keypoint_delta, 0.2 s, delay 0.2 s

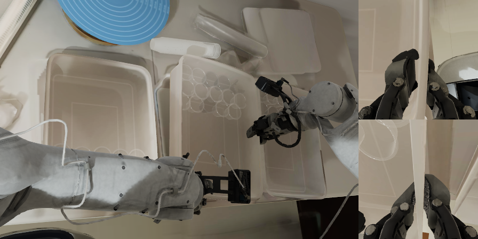R 642 756 287, -17 98 -5, 99 17 1, 3. L 481 749 118, 70 71 9, 3 10 -99, 3. Camera 851, 47 83 32, 87 -49 0

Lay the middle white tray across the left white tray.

R500472501505502501497500501 L500473500501498503502499494
